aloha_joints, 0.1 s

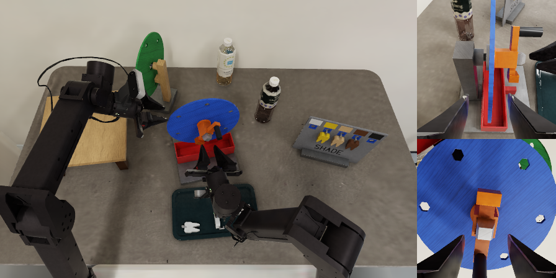R joints 53 108 41 69 40 -153, 368 -6 178, 97 23 -1, -20 85 49, 42. L joints -6 111 108 -59 50 56, 433 121 252, 20 -79 -58, -97 -25 1, 38. Camera 1 3 873, 50 -1 -87, 0 -100 1
[-0.103, 1.929, 1.882, -1.022, 0.879, 0.981, 0.41, 0.932, 1.882, 0.724, 1.201, 0.691, -2.663, 0.45]

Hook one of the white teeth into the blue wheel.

[-0.104, 1.931, 1.890, -1.032, 0.885, 0.995, 0.41, 0.953, 1.858, 0.691, 1.218, 0.719, -2.523, 0.46]
